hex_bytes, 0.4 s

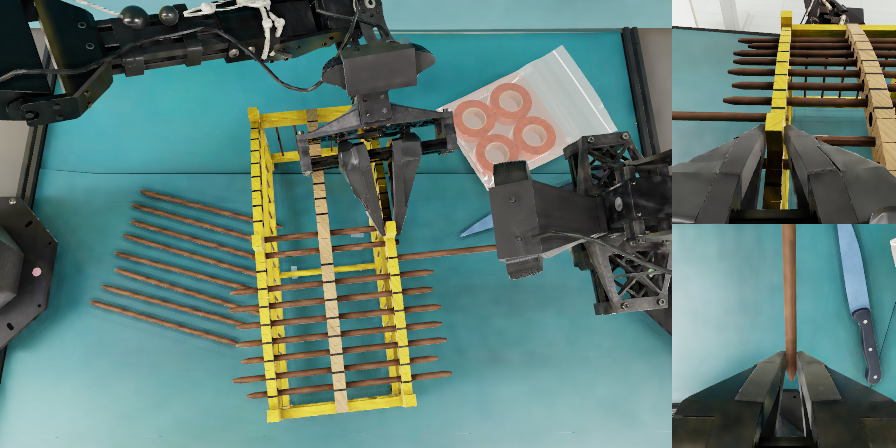R 234 516 144, 0 99 10, -10 -10 99, 5. L 49 504 156, 15 31 -94, -99 2 -15, 9. Camera 694, -1 96 29, 100 1 0

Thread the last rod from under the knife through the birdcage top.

9C37FC81A800800800FFF7F97FD803800800800FFF
